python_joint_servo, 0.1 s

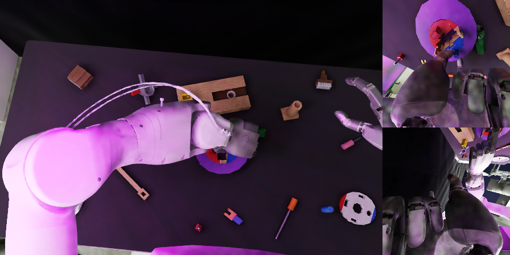R joints 95 -80 -17 101 -91 -41 16, 501 -243 318, 60 61 -53, -64 -4 -77, 63, tips -55 -60 201, -52 -135 202, -24 -78 97, -4 -79 90, 16 -86 80. L joints 107 -10 -46 79 -109 -16 19, 424 -50 81, 15 0 -99, 16 -99 2, 22, tips -43 84 193, -41 114 193, -24 82 99, -5 83 92, 16 87 82. Camera 238 50 953, 26 3 -97, 11 -99 0
right.servo_j([1.653, -1.390, -0.289, 1.765, -1.590, -0.714, 0.282])
right.gripper.move(0.063)
right.move_thumb(-0.055, -0.060, 0.201)
right.move_index(-0.052, -0.135, 0.202)
right.move_middle(-0.024, -0.078, 0.097)
right.move_ring(-0.004, -0.079, 0.090)
right.move_little(0.016, -0.086, 0.080)
left.servo_j([1.865, -0.179, -0.806, 1.386, -1.899, -0.277, 0.323])
left.gripper.move(0.022)
left.move_thumb(-0.043, 0.084, 0.193)
left.move_index(-0.041, 0.114, 0.193)
left.move_middle(-0.024, 0.082, 0.099)
left.move_ring(-0.005, 0.083, 0.092)
left.move_little(0.016, 0.087, 0.082)

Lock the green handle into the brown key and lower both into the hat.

right.gripper.move(0.065)
left.servo_j([1.896, -0.192, -0.797, 1.414, -1.888, -0.263, 0.331])
left.gripper.move(0.024)
left.move_thumb(-0.042, 0.085, 0.193)
left.move_index(-0.041, 0.113, 0.193)
